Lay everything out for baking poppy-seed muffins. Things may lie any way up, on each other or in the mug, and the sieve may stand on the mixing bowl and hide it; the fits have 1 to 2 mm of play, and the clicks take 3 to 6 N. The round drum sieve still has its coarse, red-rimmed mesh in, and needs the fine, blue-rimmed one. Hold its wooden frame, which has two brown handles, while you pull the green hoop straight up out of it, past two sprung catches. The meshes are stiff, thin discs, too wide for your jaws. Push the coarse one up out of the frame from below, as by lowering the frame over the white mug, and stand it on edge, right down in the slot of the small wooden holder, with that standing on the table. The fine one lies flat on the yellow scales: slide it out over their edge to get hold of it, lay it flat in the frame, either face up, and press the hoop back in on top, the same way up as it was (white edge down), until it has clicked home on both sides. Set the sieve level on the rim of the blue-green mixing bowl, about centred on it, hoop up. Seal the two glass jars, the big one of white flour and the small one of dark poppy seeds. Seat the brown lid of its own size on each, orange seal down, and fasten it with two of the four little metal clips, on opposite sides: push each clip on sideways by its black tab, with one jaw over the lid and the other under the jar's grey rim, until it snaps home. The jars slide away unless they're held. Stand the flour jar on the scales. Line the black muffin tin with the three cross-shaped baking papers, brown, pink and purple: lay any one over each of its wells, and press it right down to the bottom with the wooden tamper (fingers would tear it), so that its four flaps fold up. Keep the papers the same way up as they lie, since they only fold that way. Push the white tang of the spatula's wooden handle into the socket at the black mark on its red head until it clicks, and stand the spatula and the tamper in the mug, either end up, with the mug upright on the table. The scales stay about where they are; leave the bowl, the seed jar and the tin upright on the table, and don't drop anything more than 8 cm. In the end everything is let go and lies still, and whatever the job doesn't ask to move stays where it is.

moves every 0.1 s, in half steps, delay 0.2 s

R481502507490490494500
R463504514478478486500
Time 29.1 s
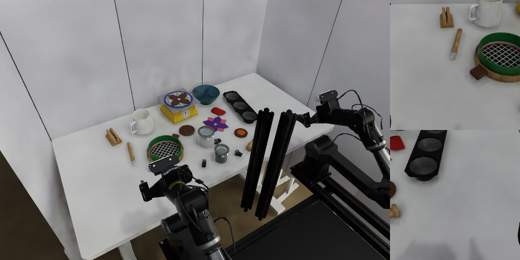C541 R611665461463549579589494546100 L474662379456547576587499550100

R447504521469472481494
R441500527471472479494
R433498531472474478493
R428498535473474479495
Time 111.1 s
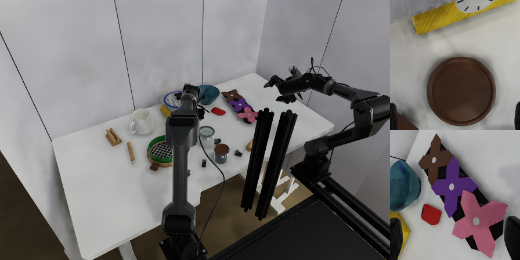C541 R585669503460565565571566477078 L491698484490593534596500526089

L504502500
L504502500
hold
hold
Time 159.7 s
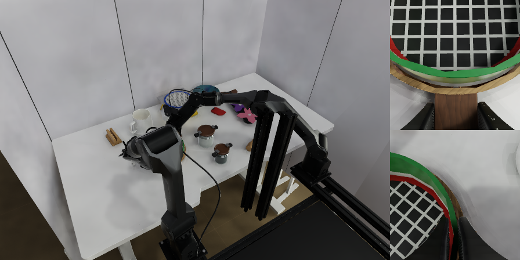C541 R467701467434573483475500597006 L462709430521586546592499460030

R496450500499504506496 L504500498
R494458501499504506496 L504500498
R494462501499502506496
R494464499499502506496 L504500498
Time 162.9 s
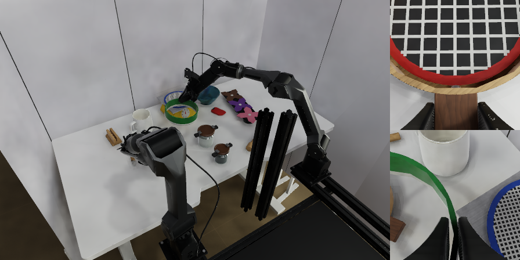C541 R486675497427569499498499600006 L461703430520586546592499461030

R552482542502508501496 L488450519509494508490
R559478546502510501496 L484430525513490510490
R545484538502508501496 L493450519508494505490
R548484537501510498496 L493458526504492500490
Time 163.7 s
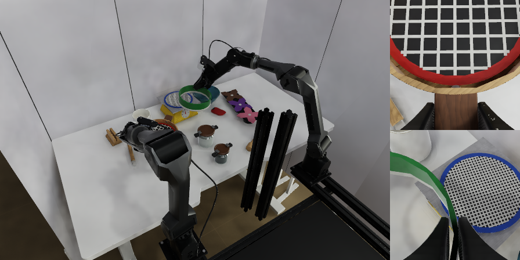C541 R504666511427568510511498599006 L456688438510583555595509471030

R559488530501510498496 L482478543497482493490
R571484533501512498496 L477470556497476493490
R553488528500508500496 L485480540498482496490
R554490527500510500496 L485484540496480495490
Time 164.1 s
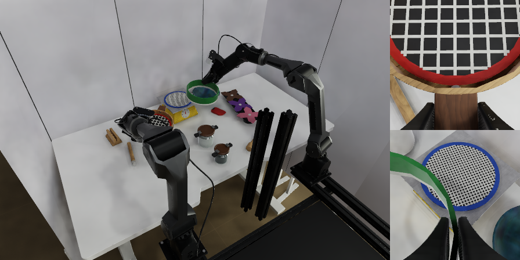C541 R514663517428568515518497598006 L452682445506583555598507480030

R562492525499510497496 L482486543496478495490
R575490528499512497496 L476480553497474493490
R556492521501508498496 L483488539499482494490
R558494517501510498496 L484492537499480494490
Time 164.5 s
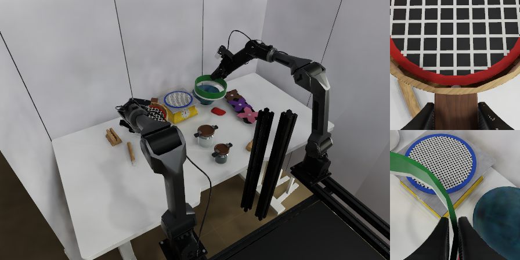C541 R522660521429568519524498597006 L450679451501584555599506490030

R565496517499512497496 L483496542496478495490
R580494519498514499496 L480494551497474493490
R558496517500510500496 L485498535498480496490
R559498511498510499496 L488516530496482495490
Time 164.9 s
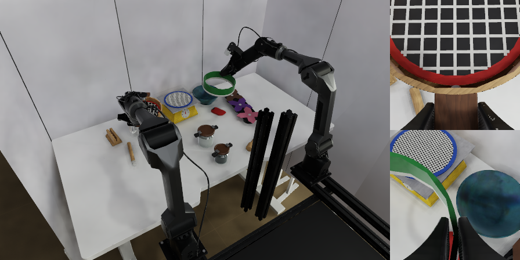C541 R535658525431568525532498595006 L446676459495584553600503504030

R567500509499512497496 L490532531492482495490
R582500509498514496496 L488542538490480494490
R559502508499510497496 L491534525493486496490
R559504504498510499496 L496518514497494498490
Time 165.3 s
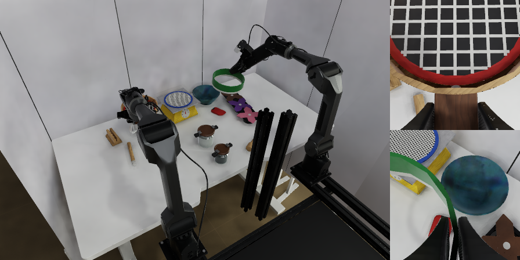C541 R544656526433568529538498592006 L444678463493586550599501513030

R568508500497512498496 L500506507
R578508499497516498496 L500502507
R561506500497512498496 L500502507
R550508496497508498496 L500504507
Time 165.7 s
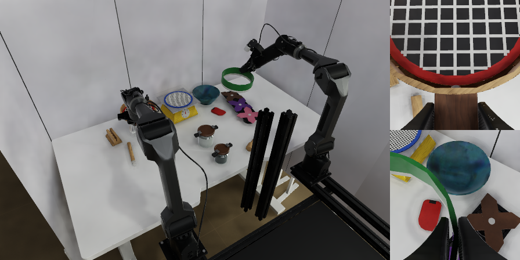C541 R556655527436569534545498589006 L443681464492588548598500518030

R544512494497508498496 L501502506
R540512492497508498496 L501502503
R534512495497506498496
R528510496
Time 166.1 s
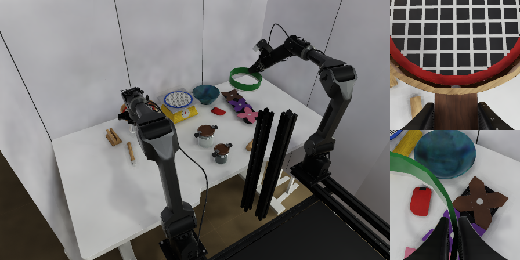C541 R565656526439570538552499585006 L443681465492588547598499518030

R524510496498504499496
R521510497
R518510497498502499496
R519508500498502499496
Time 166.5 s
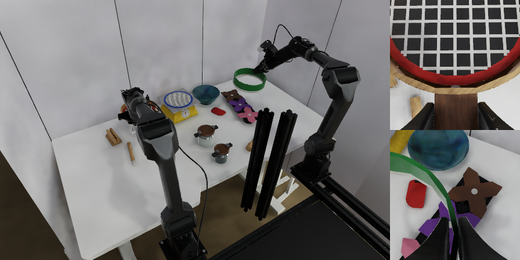C541 R569656525440570539554499584006 L443681465492588548598500518030

R518510497497504498496
R513508499
R506508499
R504510500
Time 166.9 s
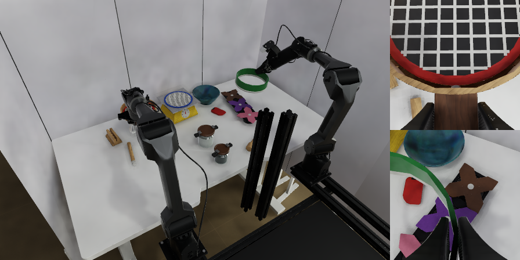C541 R572656525441570540556499583006 L443681465492587548598500518030

R504510500
R504510500
R504510500
R504508500
R503508499
R502506501
R500504500
hold
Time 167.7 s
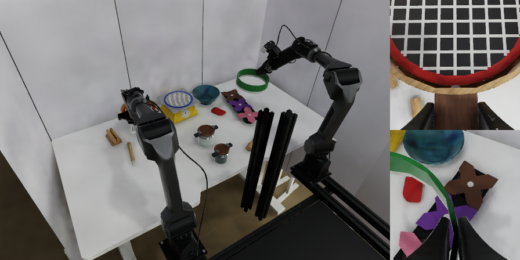C541 R573657525442571540556500583006 L443681465492587548598500518030

hold
L496516500503498499490
L494532499
L494540499504498500490
L496540500
L497538501
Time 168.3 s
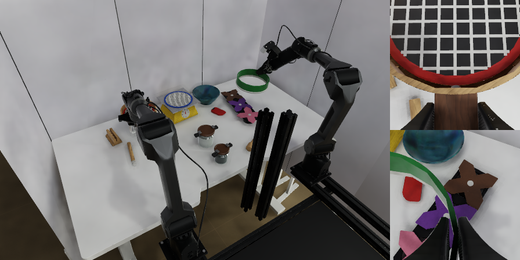C541 R573657525442571540556500583006 L443685465491587549598500518030

L497536501
L497536501
L498540499
L498542496
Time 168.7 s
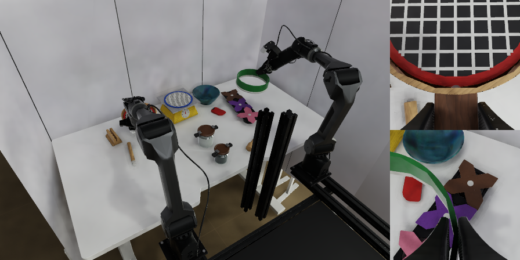C541 R573657525442571540556500583006 L443690466490586551598501518030

L498542496
L498550496
L499554497
L499542497
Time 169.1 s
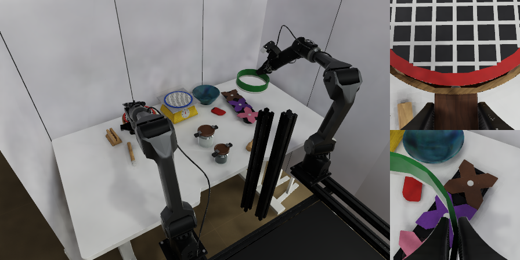C541 R573657525442571540556500583006 L443695466490586551598500518030

L500538496
L499534497
L499534497
L500532496
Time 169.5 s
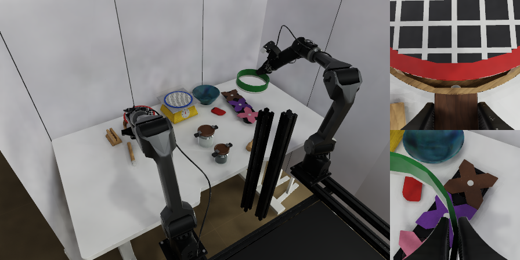C541 R573657525442571540556500583006 L443702466491586551598500518030

L500522496
L499520494
L499520494
L499524494
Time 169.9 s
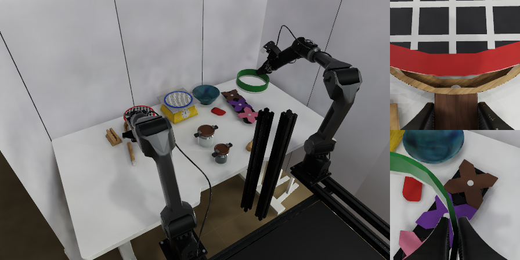C541 R573657525442571540556500583006 L443706466491586551598500518030

L499526494
L499522494
L500514493
L500510493
